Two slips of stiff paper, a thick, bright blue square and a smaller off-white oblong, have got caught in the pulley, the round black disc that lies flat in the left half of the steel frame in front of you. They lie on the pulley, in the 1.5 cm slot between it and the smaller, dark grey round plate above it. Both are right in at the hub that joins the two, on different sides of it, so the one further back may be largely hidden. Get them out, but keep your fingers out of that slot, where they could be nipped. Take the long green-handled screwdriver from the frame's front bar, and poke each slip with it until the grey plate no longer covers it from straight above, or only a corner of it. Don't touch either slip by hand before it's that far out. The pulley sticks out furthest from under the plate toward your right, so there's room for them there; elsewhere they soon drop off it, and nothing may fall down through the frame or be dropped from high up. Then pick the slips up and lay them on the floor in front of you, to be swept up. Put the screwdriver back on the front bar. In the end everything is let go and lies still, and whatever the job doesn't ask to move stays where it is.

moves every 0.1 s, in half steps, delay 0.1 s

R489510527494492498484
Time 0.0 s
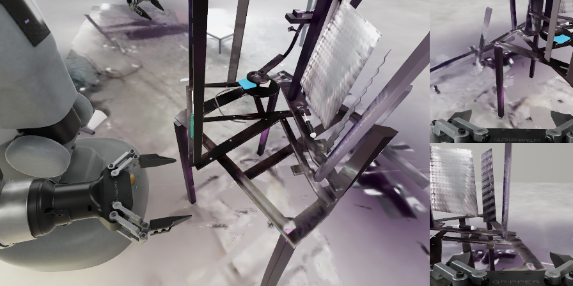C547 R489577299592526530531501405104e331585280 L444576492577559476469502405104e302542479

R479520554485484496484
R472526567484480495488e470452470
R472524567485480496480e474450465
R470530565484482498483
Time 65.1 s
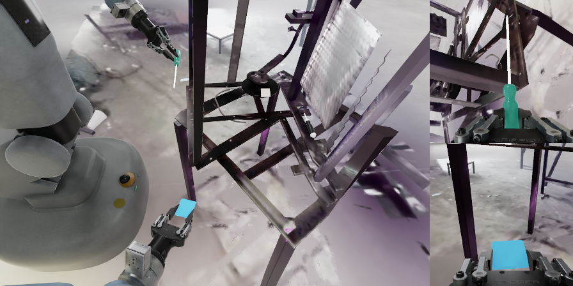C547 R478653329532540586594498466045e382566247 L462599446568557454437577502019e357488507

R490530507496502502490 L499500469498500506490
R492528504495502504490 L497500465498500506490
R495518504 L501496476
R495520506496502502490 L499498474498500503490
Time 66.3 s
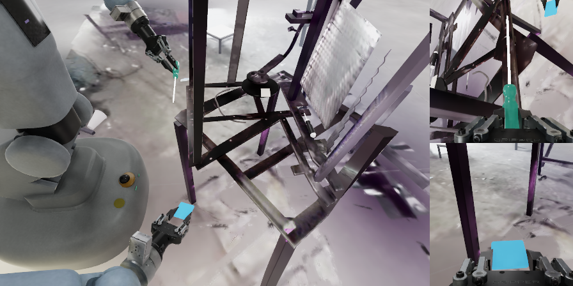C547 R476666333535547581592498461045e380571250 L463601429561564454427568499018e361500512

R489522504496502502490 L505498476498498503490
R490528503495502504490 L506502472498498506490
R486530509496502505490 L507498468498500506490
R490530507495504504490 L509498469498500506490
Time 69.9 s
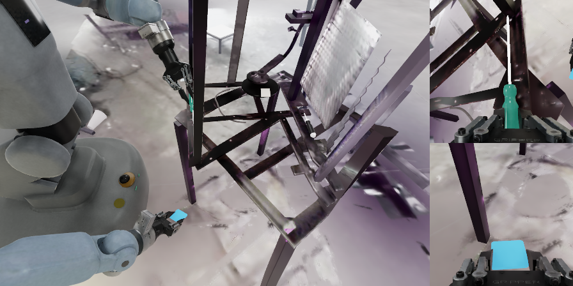C547 R465708345540569561583501444045e375591268 L478611397544577453412546493018e391567502

R488526506495502504490
R487532507495504504490
R490532507495504504490
R488532506495504504490
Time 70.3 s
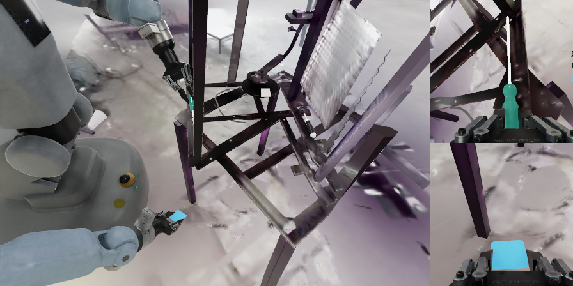C547 R464713346540571558581501442045e375593270 L478611397544577453412546493018e391567502

R488532506495502504490
R486532505494502505490
R492522501
R492520504498502503490
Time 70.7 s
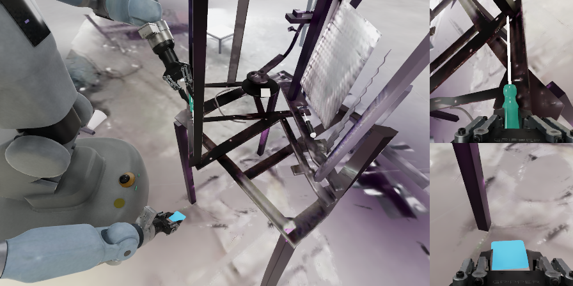C547 R462718348540574555580501440045e375596274 L478611397544577453412546493018e391567502

R490528503495504504490
R488532506495504504490
R487532507495502504490
R488532503495504504490
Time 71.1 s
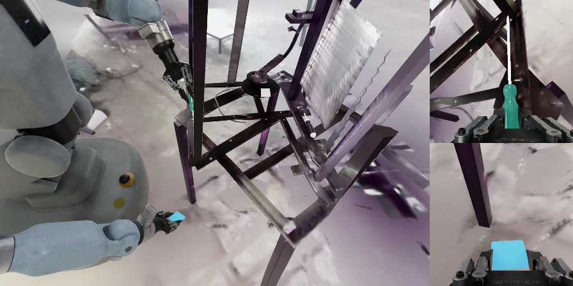C547 R461723349540576552579501438045e375598277 L478611397544577453412546493018e391567502

R489532504495504504490
R486532505494502505490
R492522501
R493520502496502502490
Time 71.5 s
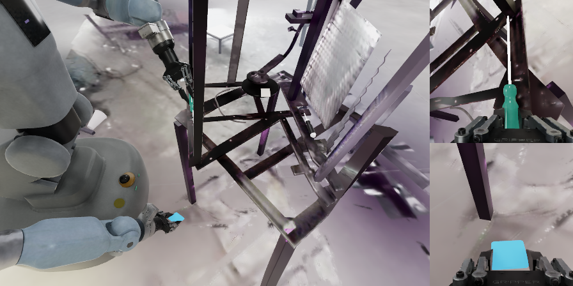C547 R459728351539578549577501436045e376600281 L478611397544577453412546493018e391567502

R490528503495504504490
R486532509495504504490
R489530504495504504490 Le496510495
R488532503495502504490 Le496510495
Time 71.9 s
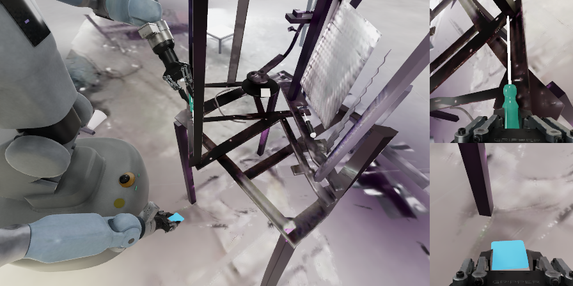C547 R458733352540580546575500434045e376602285 L479610397544577453412546493018e391567502

R488532503493502502490
R486532505495504504490
R490520503
R493520500495502504490
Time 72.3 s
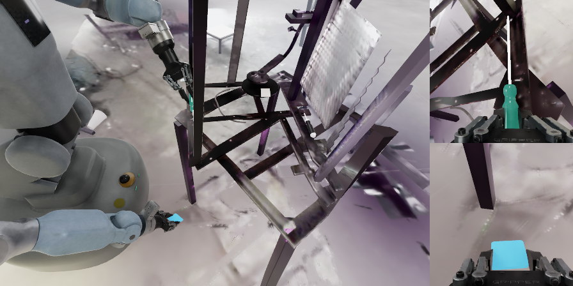C547 R457738354539582543574500432045e377605289 L479610397544577453412546493018e390568502

R493524500495502504490
R490524507495502504490
R489524501
R490522503496502502490
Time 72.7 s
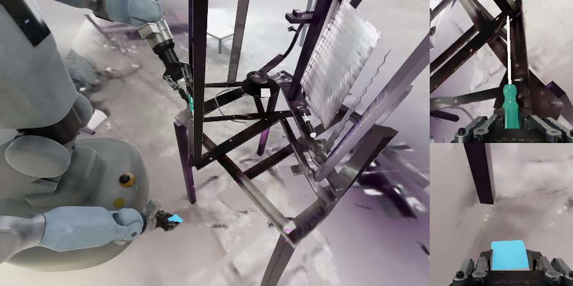C547 R456742355539583540572499431045e378606293 L479610397544577453412546493018e390568501

R492520501
R493516502496500502490
R493516500
R493514500496502502490
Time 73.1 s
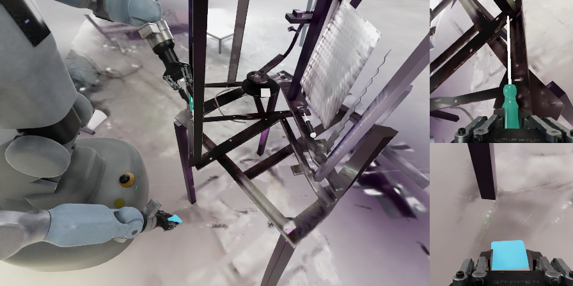C547 R455745356538584538572499430045e379607296 L479610397544577453412546493018e390568501

R493514500
R493514502
R494512498499500502490
R494512498498502503490
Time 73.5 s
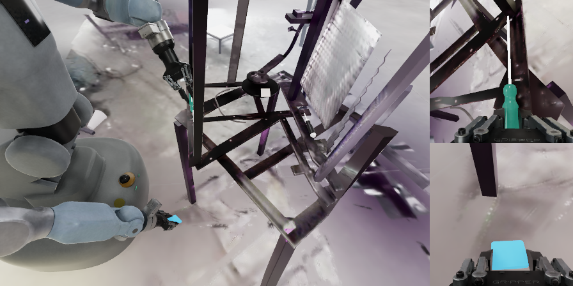C547 R454748356538585536571499429045e380608298 L479610397544577453412546493018e390569501

R494510501
R497510500 Le496510495
R499512494 Le496510495
R498512496
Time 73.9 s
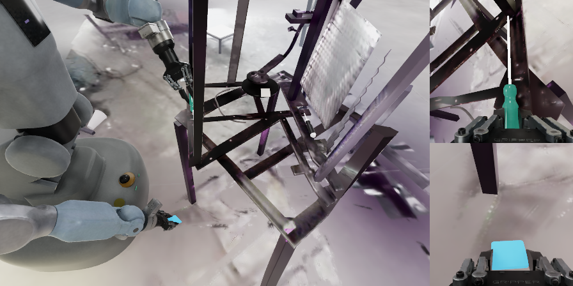C547 R454749356537586535570499429045e380608300 L479611397544577453412546493018e390569501

R497512498
R494512498
R495512496
R496508499
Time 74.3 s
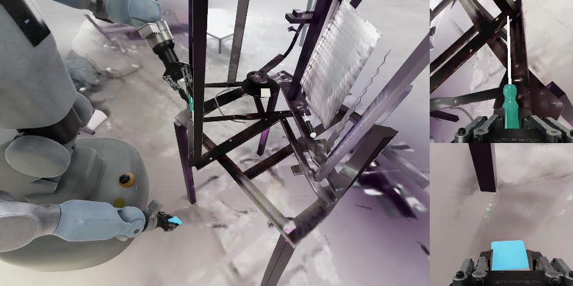C547 R454751356538586535570499428045e382609302 L479610397544577453412546493018e390570501

R497504498
R496502499
R496502499
R496502499
R496502499
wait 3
L500504500
L500506500502500501490
L500508503
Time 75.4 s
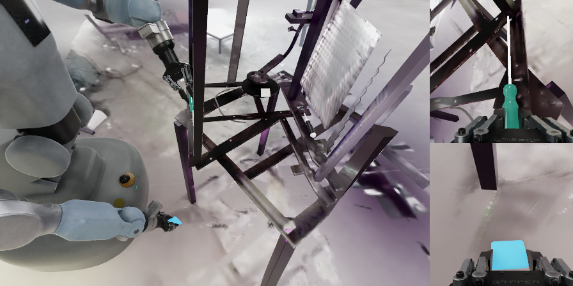C547 R453752356537586535570499429045e382609302 L478611397544577453412546494018e390570501

L502508501
L502510501
L500510500
L499508502
